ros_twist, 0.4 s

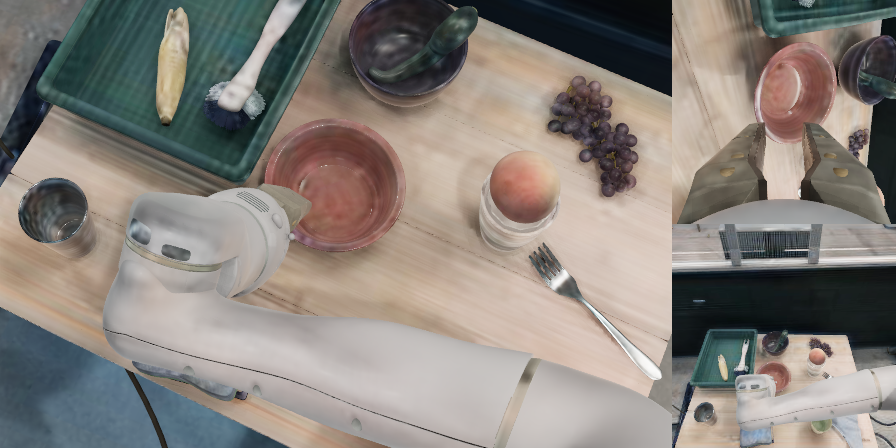R 477 54 162, 52 -8 -85, 83 -15 53, 32. Camera 208 -121 1101, 29 13 -95, 41 -91 0

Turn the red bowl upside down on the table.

twist: {linear: {x: 0.007, y: -0.002, z: -0.124}, angular: {x: 0.01, y: 0.01, z: 0.00}}
gripper: {position: 0.032}
